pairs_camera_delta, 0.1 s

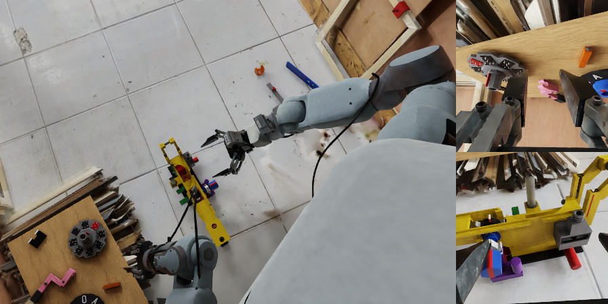R -64 30 1116, -83 44 33, -35 -89 30, 101. L -272 293 991, -68 24 69, 13 97 -20, 30. Camera 1181, 0 -32 -95

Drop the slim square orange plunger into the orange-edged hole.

R: position x=-3 y=-7 z=+0 rotation rx=+0.5 ry=-0.2 rz=+0.6 grip=+1 | L: position x=+3 y=+58 z=+6 rotation rx=-7.0 ry=+0.1 rz=-6.3 grip=+1
